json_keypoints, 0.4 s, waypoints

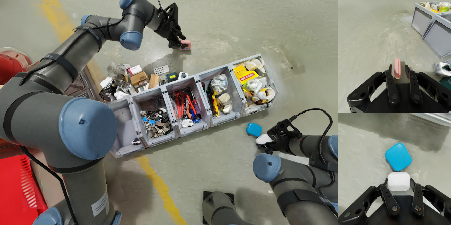R 323 -515 15, -1 0 -100, 61 -79 -1, 65. L 801 -96 53, 1 -70 -71, -100 -2 0, 43. Camera 348 -75 653, 13 4 -99, 7 -100 -4
{"right": {"points": [324.2, -515.6, 134.8, 297.3, -481.6, 15.1, 349.4, -548.8, 14.5]}, "left": {"points": [799.8, -11.4, 137.8, 769.6, -96.4, 52.7, 832.2, -95.4, 52.5]}}

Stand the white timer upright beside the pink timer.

{"right": {"points": [324.4, -501.7, 233.0, 310.1, -483.5, 113.1, 337.8, -519.2, 112.9]}, "left": {"points": [778.3, -14.4, 244.0, 748.5, -99.5, 158.9, 810.7, -98.4, 158.8]}}
